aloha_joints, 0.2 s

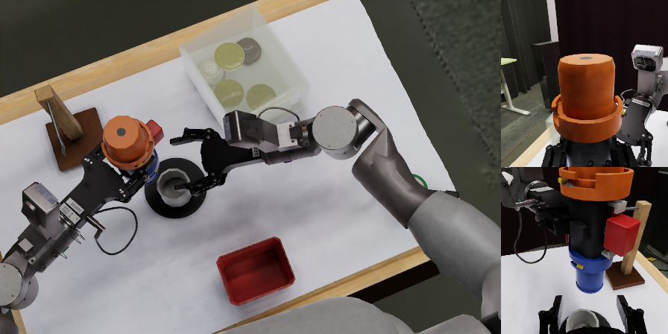R joints 7 24 -26 -79 9 -5 52, 407 1 150, 26 92 -30, 96 -27 0, 69. L joints -13 44 48 -85 -42 -24 -34, 428 57 231, 42 -91 0, -91 -42 0, 48. Camera 97 9 1214, 24 -10 -97, -39 -92 0
[-0.235, 0.772, 0.830, -1.487, -0.736, -0.418, -0.590, 0.68, 0.129, 0.414, -0.447, -1.385, 0.160, -0.086, 0.910, 0.98]

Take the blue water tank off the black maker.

[-0.235, 0.772, 0.830, -1.487, -0.736, -0.418, -0.590, 0.48, 0.143, 0.414, -0.445, -1.387, 0.171, -0.076, 0.925, 1.00]
